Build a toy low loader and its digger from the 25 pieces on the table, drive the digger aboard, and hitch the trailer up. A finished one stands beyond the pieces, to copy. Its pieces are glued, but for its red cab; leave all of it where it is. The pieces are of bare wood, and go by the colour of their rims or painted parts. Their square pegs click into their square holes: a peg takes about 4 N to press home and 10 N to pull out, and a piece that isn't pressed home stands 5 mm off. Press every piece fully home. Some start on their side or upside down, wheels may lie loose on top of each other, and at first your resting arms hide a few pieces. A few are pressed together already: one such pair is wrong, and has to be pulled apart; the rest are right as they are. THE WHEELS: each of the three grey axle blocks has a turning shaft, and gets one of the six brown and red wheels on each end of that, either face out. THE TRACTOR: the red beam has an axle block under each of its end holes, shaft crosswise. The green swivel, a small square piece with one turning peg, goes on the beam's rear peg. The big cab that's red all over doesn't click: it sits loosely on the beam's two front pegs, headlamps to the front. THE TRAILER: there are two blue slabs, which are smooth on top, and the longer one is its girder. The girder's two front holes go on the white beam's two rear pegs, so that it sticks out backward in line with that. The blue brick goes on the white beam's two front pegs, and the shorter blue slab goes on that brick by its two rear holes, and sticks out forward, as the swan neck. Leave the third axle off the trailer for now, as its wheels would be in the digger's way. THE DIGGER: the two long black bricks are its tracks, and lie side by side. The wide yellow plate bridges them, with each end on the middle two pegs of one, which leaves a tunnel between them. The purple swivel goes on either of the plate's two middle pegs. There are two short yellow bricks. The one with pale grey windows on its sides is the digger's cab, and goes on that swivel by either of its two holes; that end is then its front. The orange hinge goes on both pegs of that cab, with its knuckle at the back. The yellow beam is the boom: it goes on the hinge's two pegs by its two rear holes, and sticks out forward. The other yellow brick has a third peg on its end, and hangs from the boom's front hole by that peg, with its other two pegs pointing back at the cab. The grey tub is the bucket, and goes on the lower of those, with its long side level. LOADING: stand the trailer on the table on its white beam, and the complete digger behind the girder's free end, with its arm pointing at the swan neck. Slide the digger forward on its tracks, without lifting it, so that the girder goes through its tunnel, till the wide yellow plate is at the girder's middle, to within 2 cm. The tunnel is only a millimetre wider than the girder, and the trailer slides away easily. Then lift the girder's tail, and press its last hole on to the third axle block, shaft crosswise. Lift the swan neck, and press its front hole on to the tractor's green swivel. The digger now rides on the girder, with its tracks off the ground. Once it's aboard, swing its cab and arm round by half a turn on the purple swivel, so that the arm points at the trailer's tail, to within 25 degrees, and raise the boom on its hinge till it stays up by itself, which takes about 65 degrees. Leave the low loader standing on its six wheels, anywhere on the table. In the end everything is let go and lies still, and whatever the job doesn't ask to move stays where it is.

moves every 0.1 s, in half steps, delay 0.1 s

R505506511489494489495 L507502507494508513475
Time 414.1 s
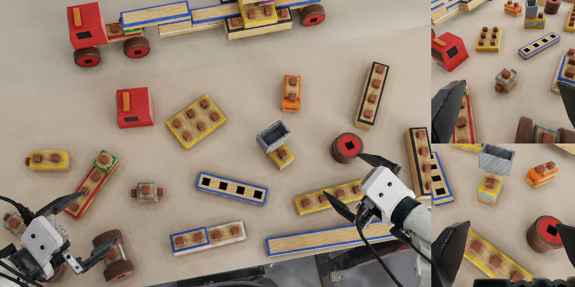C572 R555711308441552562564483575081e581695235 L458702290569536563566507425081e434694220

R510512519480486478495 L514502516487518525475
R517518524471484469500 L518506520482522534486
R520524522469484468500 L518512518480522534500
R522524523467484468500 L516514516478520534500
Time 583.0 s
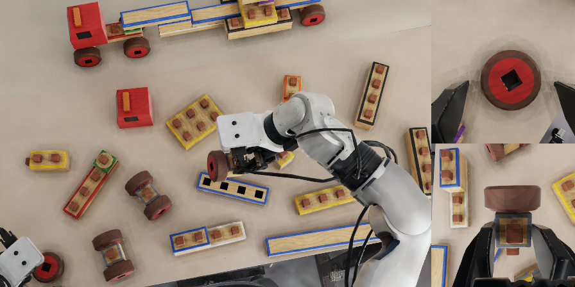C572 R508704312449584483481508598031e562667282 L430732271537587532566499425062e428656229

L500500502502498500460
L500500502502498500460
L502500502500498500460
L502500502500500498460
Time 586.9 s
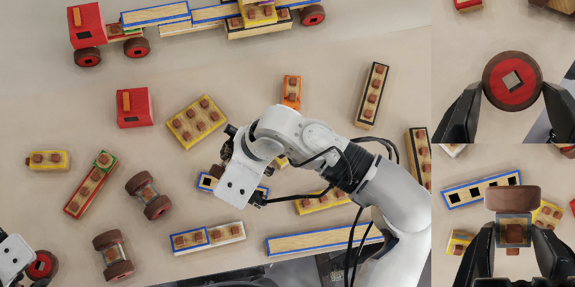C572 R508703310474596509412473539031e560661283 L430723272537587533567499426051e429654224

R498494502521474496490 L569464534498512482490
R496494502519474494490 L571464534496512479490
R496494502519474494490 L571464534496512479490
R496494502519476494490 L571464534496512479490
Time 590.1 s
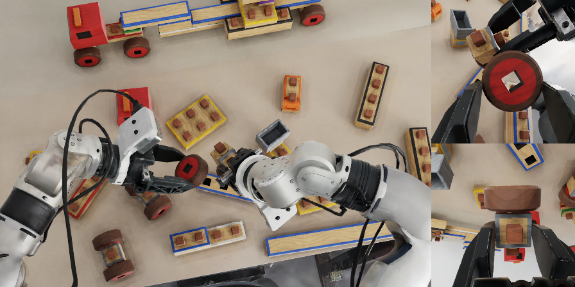C572 R507700310464580547425505434031e564659280 L493693303587549500522461411051e436659263

R498496502527464491490 L506484503
R498496502527464491490 L506484503
R498496502519478494490 L506484503
R498498504510490497490 L506484503
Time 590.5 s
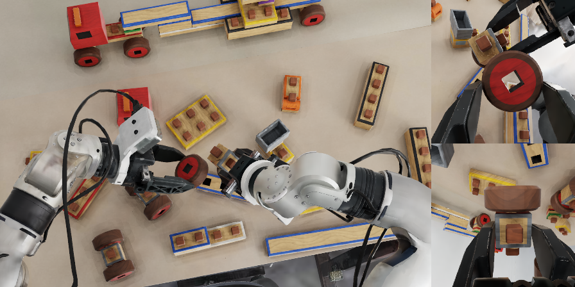C572 R507700309457575551441519422031e565659280 L493693303587549500522461411051e436659263

L504486502
L502492500
L502496500
hold
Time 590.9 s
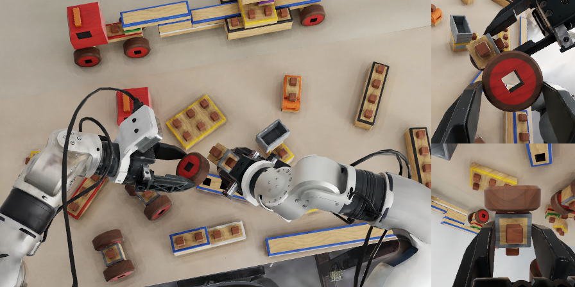C572 R507700310457574551441520422031e566659279 L493691304587549500521462410051e436659263

hold
hold
L508496515
L515496530502500498490
L509496527
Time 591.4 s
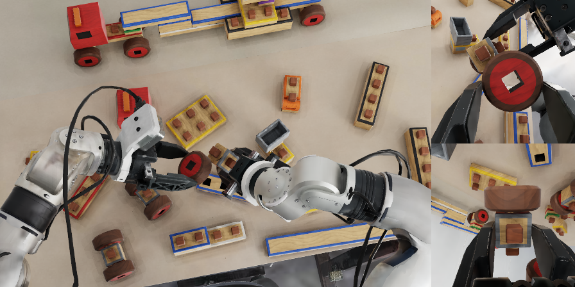C572 R507700310457574551442520421031e566660280 L495691305588548499520462410051e438659265

L503498528
L505498527
L507498527
L500500520
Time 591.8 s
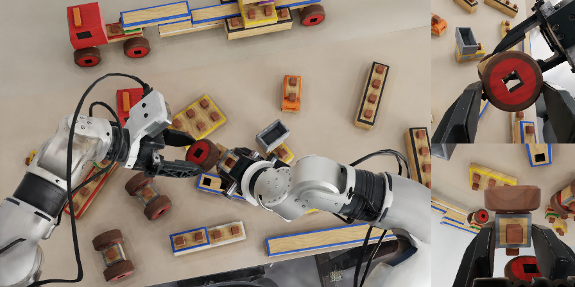C572 R507700310457574551441520421031e565660280 L497690310588547500520462410051e441659269

L500502516
L502504514
L504506515502498502490
L501504512
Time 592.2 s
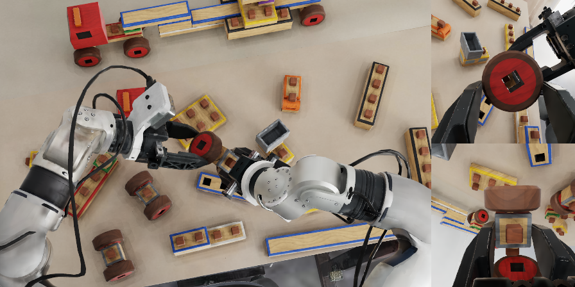C572 R507700310457574551441520421031e565660280 L498690312588547500520462410051e443660271

L501506508
L501508506
L502510502
L500510502
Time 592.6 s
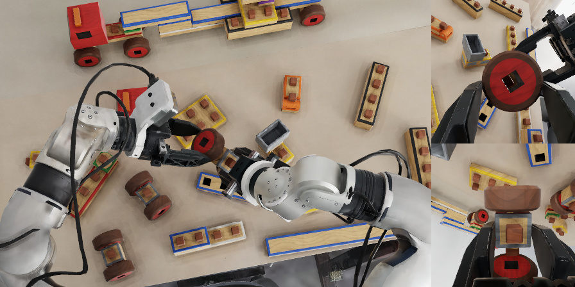C572 R507700310457574551441520421031e565660280 L499691313588547501521463410051e444660271

L498510500
L498506500
L498506500
L498504500
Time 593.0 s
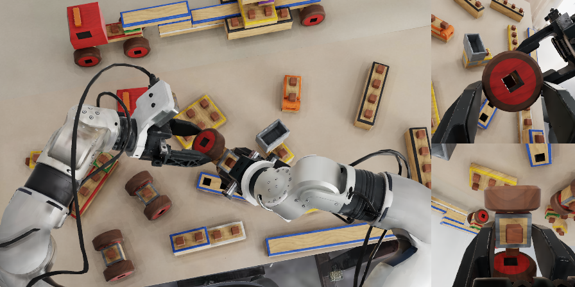C572 R507700310457574551441520421031e565660280 L499691313588547501521463410051e444660271

L498504500
L498506500
L498506500
L498504500
L498504500
L498504500
L498504500
L498504500
L498504500
L498504500
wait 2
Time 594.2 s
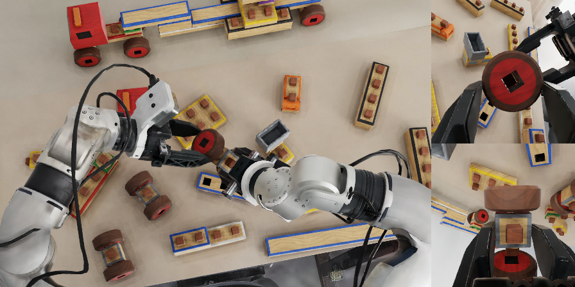C572 R507700310457574551441520421031e565660280 L499692313588548501522463410051e444660271

hold
L498504500500500498490
L498506502498500496490
L500506500
hold
L502502500
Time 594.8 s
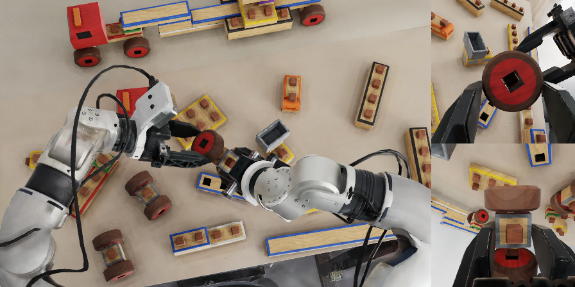C572 R507700310457574551441520421031e565660280 L499693313589546501521462410051e444661271

hold
L502504498
L504504498
L504504498
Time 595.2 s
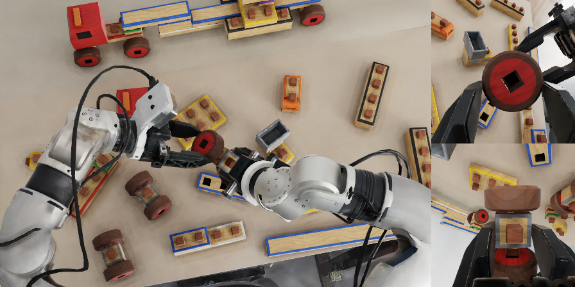C572 R507700310457574551441520421031e565660280 L499693313589546501521462410051e444661271

L504504498
L506504499
L506504497
L506502497
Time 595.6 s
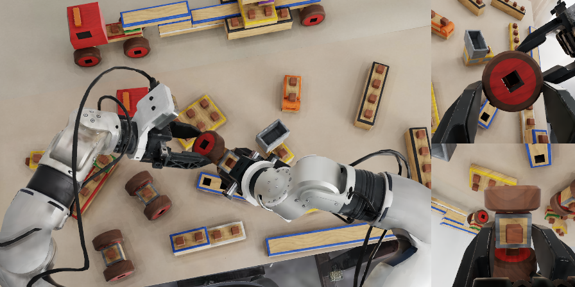C572 R507700310457575551442520421031e566660280 L499694313588547502521463410051e444662271

L504500496
L504500498
L504500496
L504500496
L504500496
L502500498
L502500496
L502500496
L504500496
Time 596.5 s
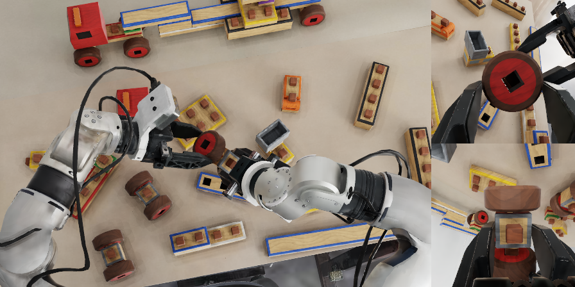C572 R507700310457575551442520421031e566660280 L499694313589546502522463410051e444662271

L504502496
L504502496
L504502496
L502502496
L502502498
L502502496
L503502494
L505502493
L503502492
L505502493
L505502491
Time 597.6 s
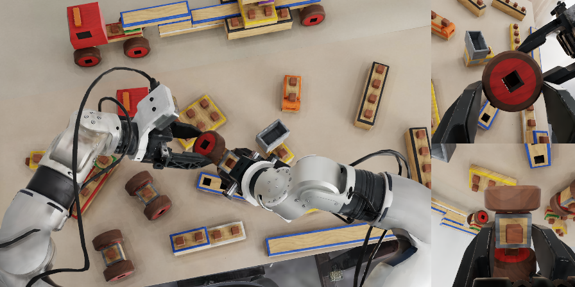C572 R507700309457575551442520421031e566660280 L499694313589546503522463410051e443662271

L505502493
L505502493
L505504494
L505504493
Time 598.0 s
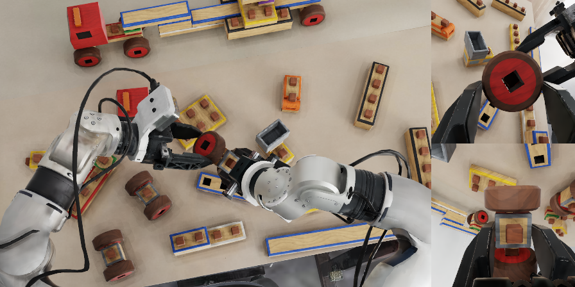C572 R507700309457575551442520421031e566660280 L499694313589546503522463410051e443662271

L503504494
L505504493
L503504494
L505504494
L503504494
L503504494
L503504494
L505504494
L503504494
L503502494
L503502494
L502504496
L502504498498502502490
L500504496
L500506496
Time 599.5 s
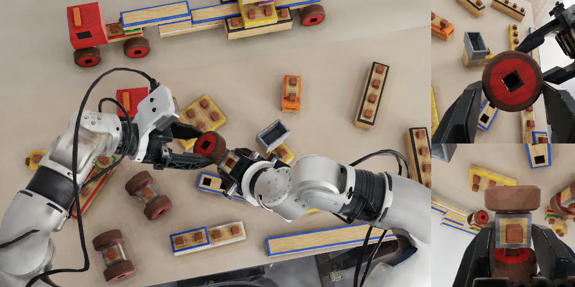C572 R507700310457575551442520421031e566660280 L499694313589546502522463410051e443662271

L501504494
L501504492
L501506492
L501506492
L503506492
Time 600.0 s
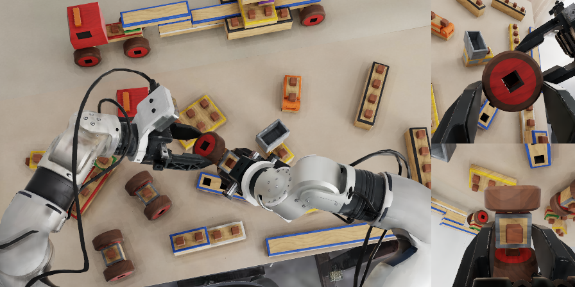C572 R507700309457575551442520421031e565660280 L499694313589546503522463410051e443662271

L503506492
L503506494
L503506494
L503506494
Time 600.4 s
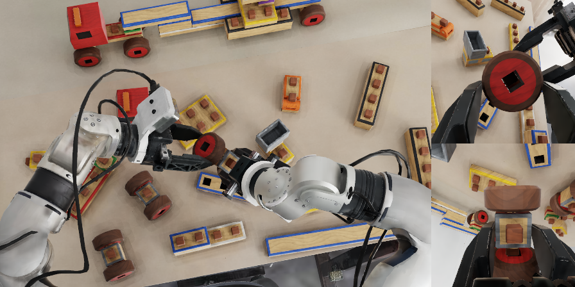C572 R507700310457575551442520421031e565660280 L499694312589546503522464409051e443662271

L502506496
L502506496
L502506496
L503506494
L503506494
L503506494
L502506496
L502506496
L502506496
L500506496
L502504500
L504504502
L502504502
L502504502
L502506502
R506504499 L502502504
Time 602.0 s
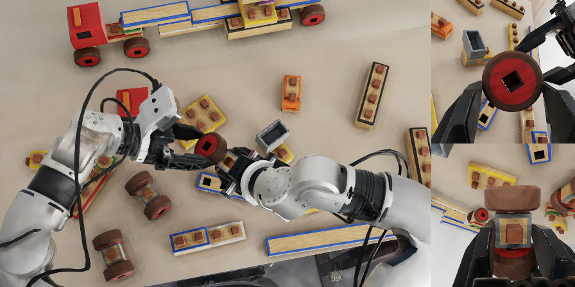C572 R506699310456574551441520422031e565660280 L500694313589546501521463410051e444662271

R504504498 L500502504
R502504498 L500502504
R502504498 L500502504
R502504498 L499502506
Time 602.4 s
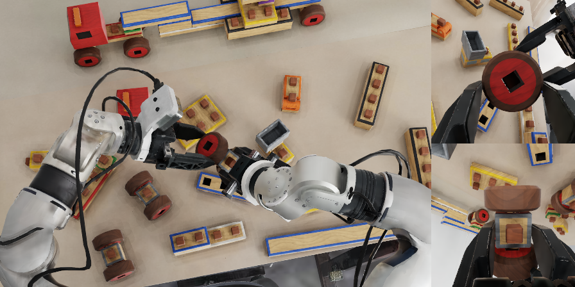C572 R507699310457574551441520422031e566660280 L500694313589546501520462410051e444662272

R502504496 L499502506
R502504496 L498502504
R500504496
R500504496
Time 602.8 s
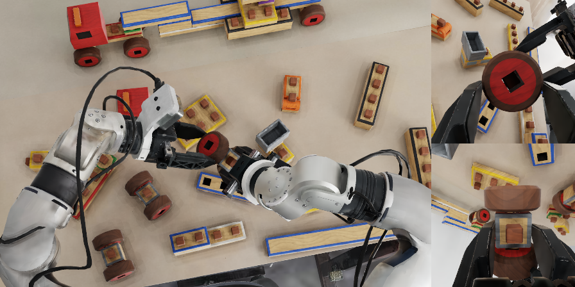C572 R507699310457574552441521422031e566660280 L501694313589546500520462410051e444662272

R500504496 L498502504
R500504496 L498502504
R500504496
R500504496
R500504496
R500504496
R500504496
R500504496
R500504496
R498502498 L500504498
R498500498500500500490 L500506496
R496498500 L503510494498502502490
R494494499500500502490 L503512494
R494492501502500504490 L503516492
R494492501 L503516492
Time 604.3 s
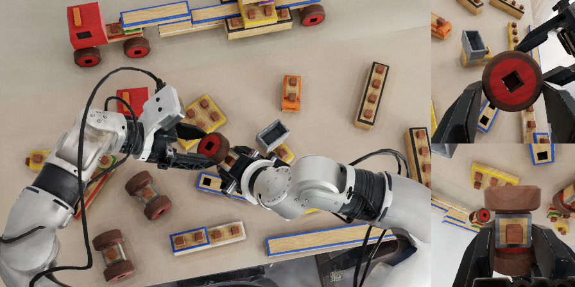C572 R507699310457574552441521422031e565660280 L501695313589547500520463409051e444662272

R492488503503500506490 L503518490496500502490
R490486503503500506490 L503520488494500503490
R490486503503500506490 L503518490494500503490
R489486505503500506490 L503516490494500503490
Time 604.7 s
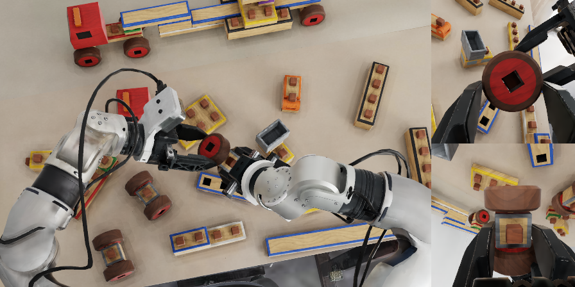C572 R507700310458575551441521422031e565660280 L501695313589546501520463409051e444663272

R489484505503500506490 L503516490494502503490
R489484505503500506490 L503516490494502501490
R489486505503500506490 L501516492494502501490
R489484505505500507490 L501516490494502503490
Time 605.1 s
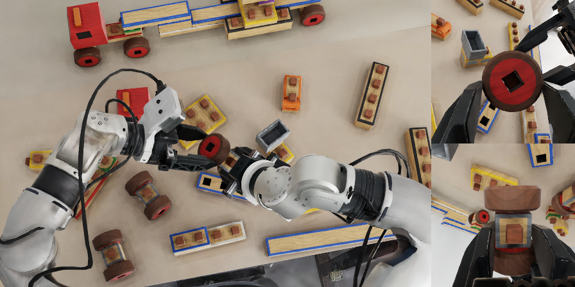C572 R507700310458575551441520422031e565660280 L501696313589546501520463409051e444663272

R489484505505500507490 L501516492494500503490
R489484505505500507490 L501516492494500503490
R489484505503500506490 L503516490494502503490
R489484505503500506490 L503516490496502504490
R489484505505500507490 L503516492
R489484505505500507490 L503516490494500503490
R489484505505500507490 L501516492494500503490
R489484505505500507490 L503516490494502503490
R489484505505500507490 L501514492
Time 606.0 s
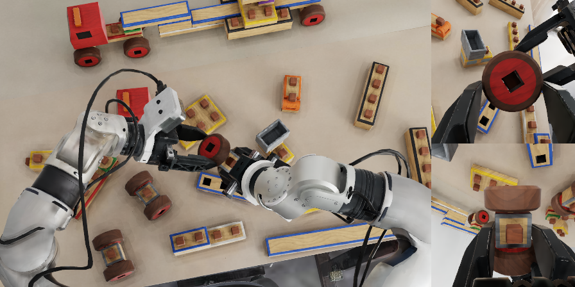C572 R507700310458575551441520422031e565660280 L501696313589546501520463409051e444663272

R489484507505500509490 L501514492
R489484507503502508490 L500508496498500502490
R489484505503502506490 L500502500500500500490
R489484505503502506490 L502502498500500500514
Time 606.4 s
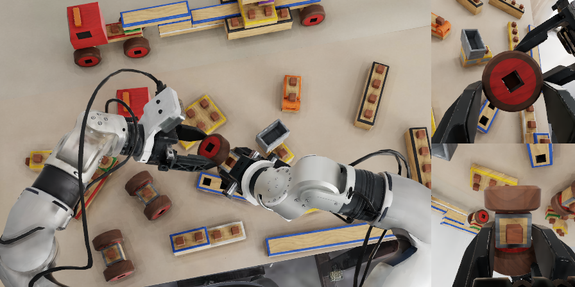C572 R507700310457575551441521422031e565660280 L501696313589546501520463409051e444663272

R489484505503500506490 L502502498500500500510
R489486505503500506490 L502504498498500500507
L505498494
L505498494
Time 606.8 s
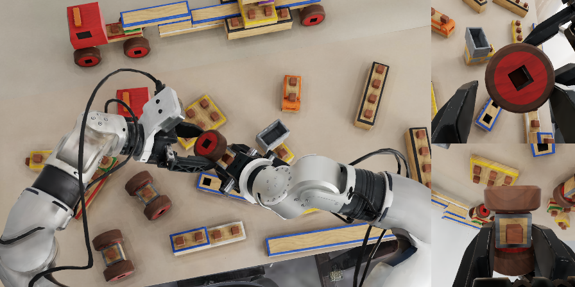C572 R506698311455572553440520422031e565659280 L501697313588548502522464409060e444663271

L505498493
L493498491
L481496490
L473496489
R504506498 L473492489
R504506496 L475492491
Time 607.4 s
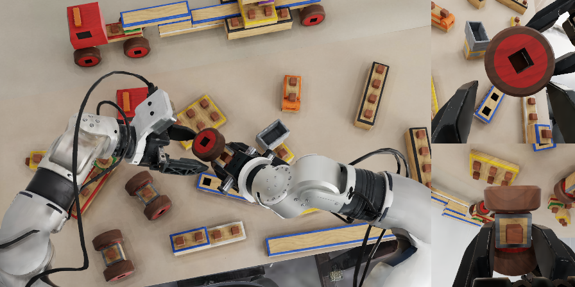C572 R505697311454571554440520423031e565659280 L496697312588548502522463410060e442663270

R504506496 L481492492
R504506496 L485494492
R504504496 L485494494
R502504498 L485494494
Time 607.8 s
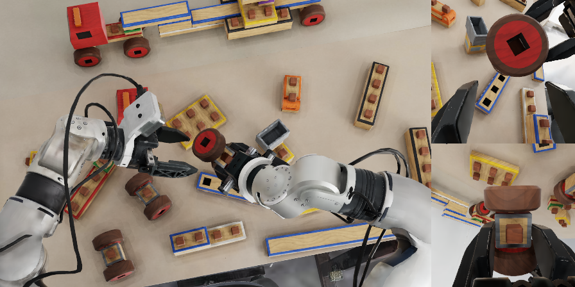C572 R505697311454571553440520422031e565659280 L493697311588548501522463410060e441662269

R502504496 L485492494
R504504498 L488492497
R504504498 L494494499
R504504498 L498494500
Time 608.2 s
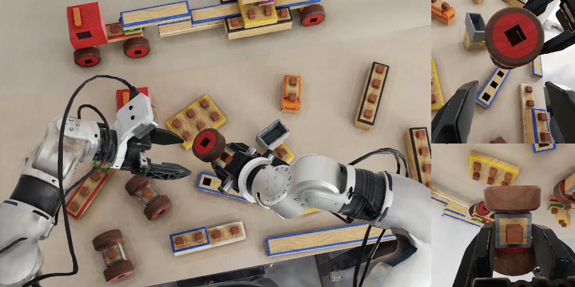C572 R505697311454571553440520422031e565659280 L491696310588548501521463410060e440662268

R504504498 L498494500
R504504498 L500494498
R502504498 L500494498
R502504498 L500494498
R502504498 L500494498
R502504498 L500494500
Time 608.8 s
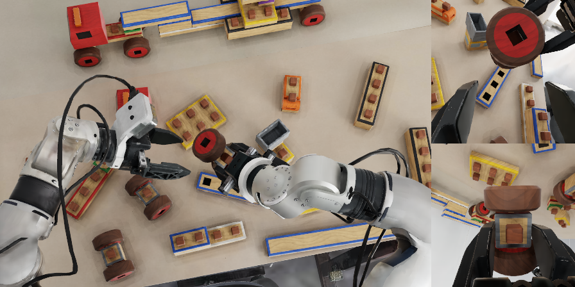C572 R505697311454571553440520422031e565659280 L491696311588548501521463410060e440662268

R502504498 L500494500
R502504498 L502496500
L502496500
L502496500
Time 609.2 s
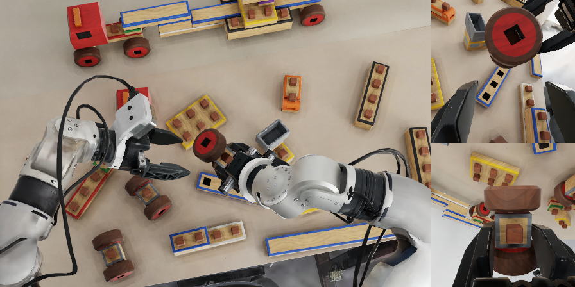C572 R505697311455572553440520422031e566659279 L491696310588548500521463410060e440662268

L502496500
R514502502494514503490 L502496500
R526502505485528508490 L502496500
R532502506478538514490 L502496500
R534502506478540514490 L500496500
R534502506478542514490
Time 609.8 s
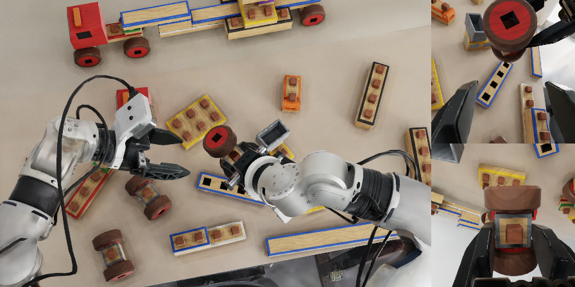C572 R510697312462574555426511434031e567659278 L491696310588547501521463410060e440662268

R534502506478542514490
R534504506478542516490
R534504506478542516490
R534502506478542516490
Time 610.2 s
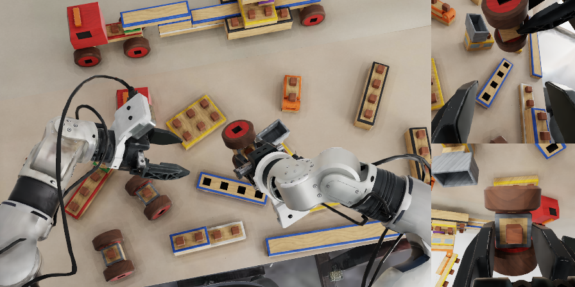C572 R516697313470578555411498454031e570658276 L491696310588547501521463410060e440662268

R533502508476542515490
R535504508476542513490
R534504506478542514490
R534502506478542514490
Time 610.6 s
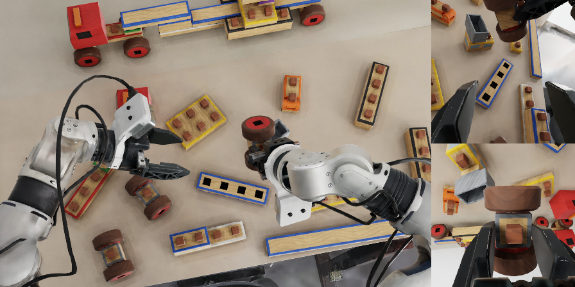C572 R521697314477582552403487478031e572658274 L491696310588547501521463410060e440662268

R534502506478542516490
R534502506478542516490
R536504506478542516490
R534502506478542516490
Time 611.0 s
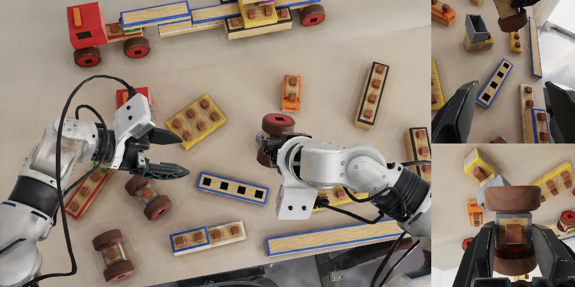C572 R527697316483587547402479504031e574658272 L491696310588547501521463410060e440662268

R536502506478542516490
R534502506478542514490
R536502506478542514490e506510497
R534502506478542516490
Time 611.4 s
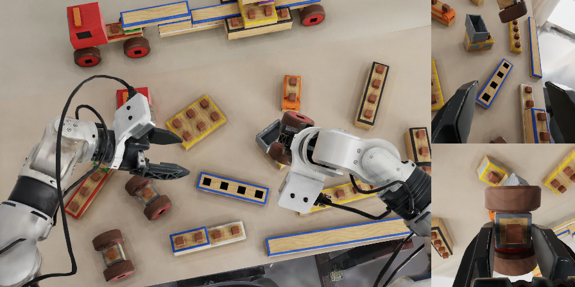C572 R533698317488591539408475531031e575658271 L491696310588547501521463410060e440662268

R533498508480542516490
R531492510482542516490
R533496508480542516490
R534498506480542516490
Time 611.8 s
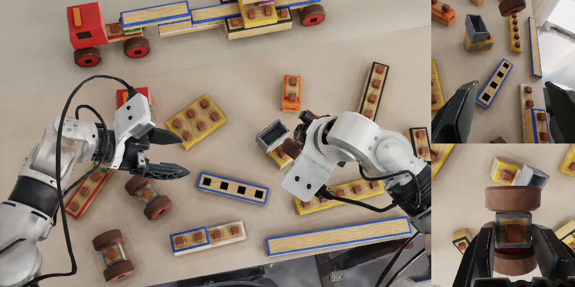C572 R539697318489595531421473555031e575659271 L491696310588547501521463410060e440662268

R534500506480542516490
R534502506480544516490
R533504508480544516490
R533506508480542514490
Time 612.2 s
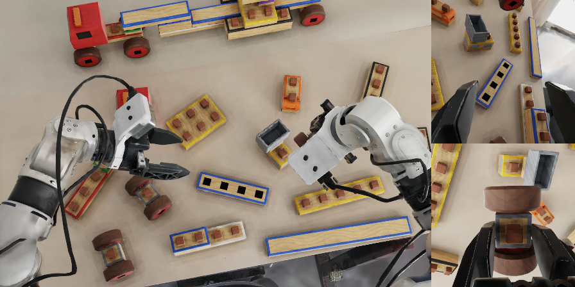C572 R545698320488597522440475576031e575660271 L491696310588547501521463410060e440662268

R534510506478542514490
R532516506478542516490
R532518506478542516490e496496504
R532522506480542514490e495496506
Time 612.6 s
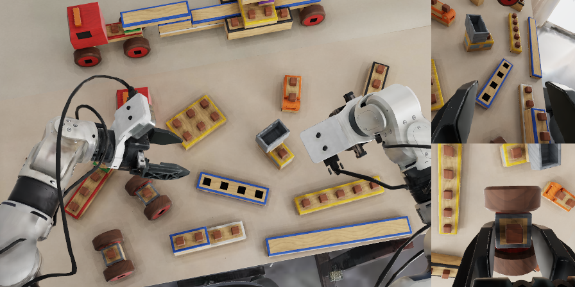C572 R551700321486598513462482591031e575660272 L491696310588547501521463410060e440662268

R532526506480542514490
R532540506480542514490
R531550508480542516490
R531560508482540514490
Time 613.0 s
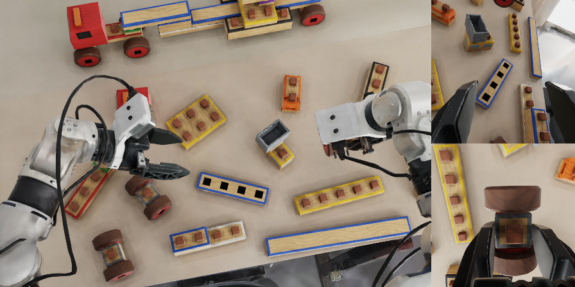C572 R556706322481598505487492599031e574662273 L491696310588547501521463410060e440662268

R527560509485536512490
R523552507489528509490
R519542506493522507490
R516534504495516506490
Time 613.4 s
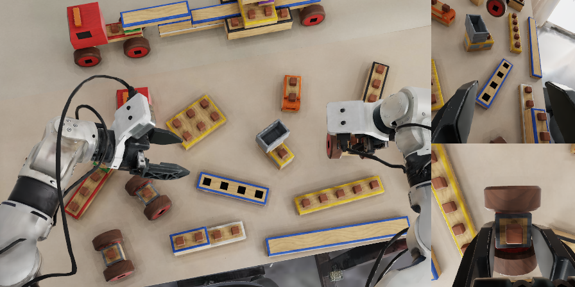C572 R560716323476597501506501600031e572667276 L491696310588547501521463410060e440662268

R510522503498510504490
R506518503
R504518502
R502520502
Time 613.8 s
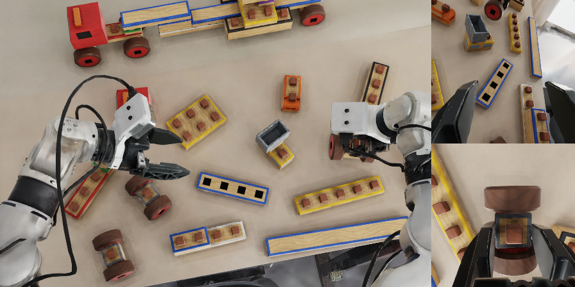C572 R561720324475597500510502600031e571670276 L491696310588547501521463410060e440662268

R502518502
R502516500
R502514500
R502512500
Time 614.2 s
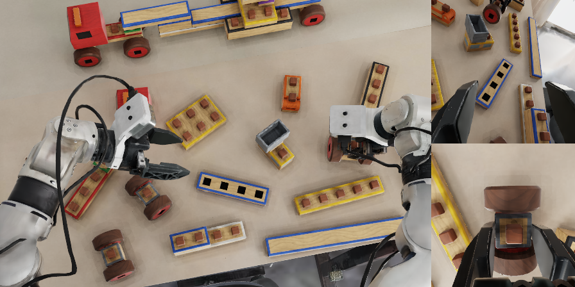C572 R562723324475597500510502600031e570671277 L491696310588547501521463410060e440662268

R500512500
R502508500
R502506500
R502506498
